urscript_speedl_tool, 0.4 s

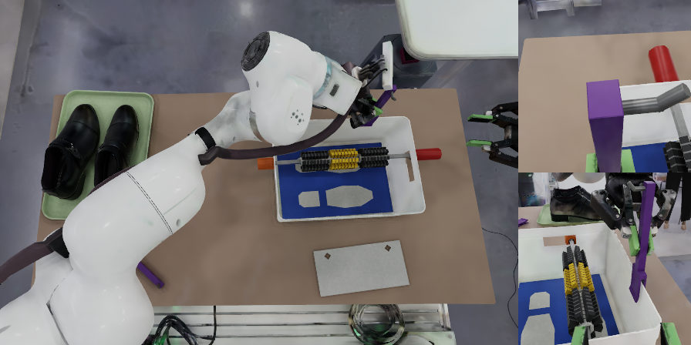R 457 623 241, -97 19 16, 15 -8 98, 50. L 263 652 306, 78 62 1, 4 -4 -100, 12. Camera 847, 0 97 23, 100 0 0

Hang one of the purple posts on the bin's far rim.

speedl(in_tool([0.000, 0.000, 0.000, 0.00, 0.00, 0.00]), a=5) # right
rq_move(101) # right
speedl(in_tool([-0.020, 0.001, 0.015, 0.00, 0.00, 0.00]), a=5) # left
rq_move(255) # left
